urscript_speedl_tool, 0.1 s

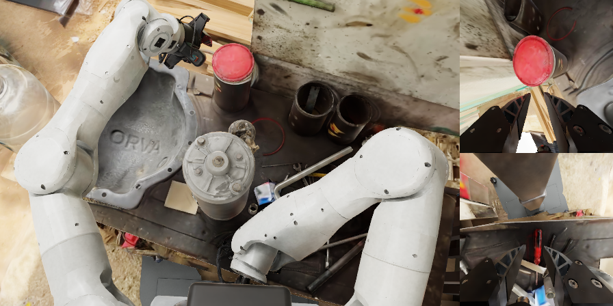R 52 1001 56, 0 100 -1, -92 0 39, 33. L -65 825 557, 41 85 34, -64 53 -55, 24. Camera 1060, 0 95 32, 100 0 0

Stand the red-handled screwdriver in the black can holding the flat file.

speedl(in_tool([0.005, 0.013, 0.045, 0.00, 0.00, 0.00]), a=5) # right
rq_move(152) # right
speedl(in_tool([0.000, 0.000, 0.000, 0.00, 0.00, 0.00]), a=5) # left
rq_move(172) # left
